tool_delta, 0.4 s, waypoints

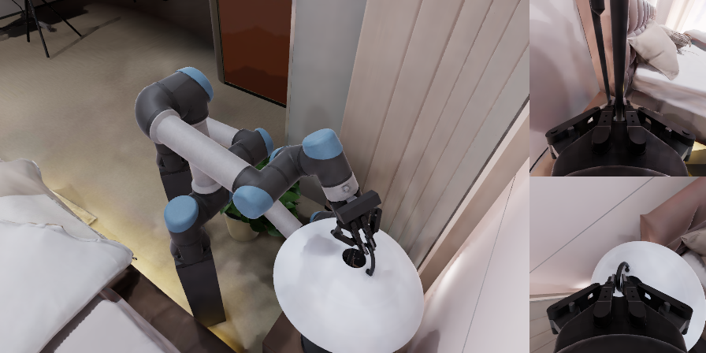R 245 697 449, 44 82 -37, -87 30 -39, 13. L 239 1072 492, -19 51 -84, -98 -1 22, 12. Camera 1660, 0 72 70, 100 0 0

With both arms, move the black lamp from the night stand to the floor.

R504498481500500500487 L516508487500500500488
